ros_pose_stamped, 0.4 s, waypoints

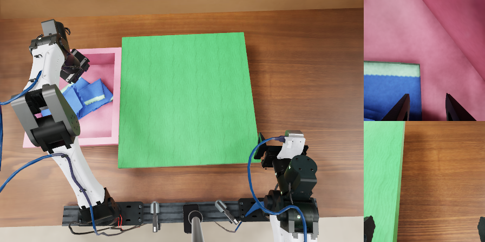R 206 -259 120, 89 -3 -45, -6 -100 -4, 92. L 480 378 46, 20 5 -98, 77 -63 13, 31. Camera 18 18 885, 31 0 -95, -3 -100 -1
right_pose: {position: {x: 0.2064, y: -0.2588, z: 0.1197}, orientation: {x: -0.850, y: 0.035, z: -0.526, w: 0.003}}
right_gripper: {position: 0.0924}
left_pose: {position: {x: 0.4805, y: 0.3780, z: 0.0459}, orientation: {x: 0.898, y: 0.429, z: 0.101, w: 0.022}}
left_gripper: {position: 0.0312}

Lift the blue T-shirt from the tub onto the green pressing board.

right_pose: {position: {x: 0.2064, y: -0.2588, z: 0.1198}, orientation: {x: -0.850, y: 0.035, z: -0.526, w: 0.003}}
left_pose: {position: {x: 0.4793, y: 0.3808, z: 0.0319}, orientation: {x: 0.896, y: 0.431, z: 0.105, w: 0.022}}
left_gripper: {position: 0.0317}
